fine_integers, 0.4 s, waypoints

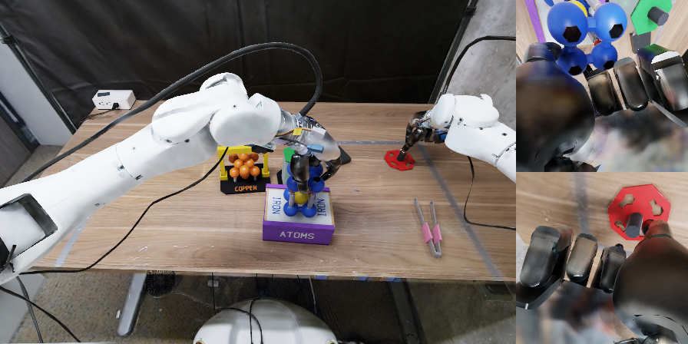R 670 -430 61, 0 1 -100, -84 55 1, 38, tips -24 -136 242, -22 -187 243, -3 -138 146, 20 -138 142, 36 -148 131. L 411 -89 190, 2 -1 -100, 67 -74 2, 35, tips -31 145 230, -32 190 231, -6 148 137, 11 154 131, 27 162 117. Camera 30 23 631, 68 1 -73, 1 -100 -1
66977,-43045,6126,14974,-27604,-105,3841,-2417,-13627,24160,-2228,-18729,24259,-306,-13848,14585,2013,-13765,14181,3609,-14784,13053,41100,-8938,19044,29180,11216,303,3481,-3089,14521,22972,-3198,19016,23077,-606,14820,13674,1074,15430,13064,2721,16206,11739

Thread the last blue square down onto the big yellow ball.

66945,-43010,6097,14967,-27595,-90,4073,-2390,-13695,24147,-2186,-18588,24232,-304,-13842,14591,2013,-13765,14180,3609,-14785,13053,41083,-8633,17706,29276,11497,154,2105,-3123,14433,22996,-3182,18960,23063,-603,14816,13681,1067,15443,13048,2720,16206,11739
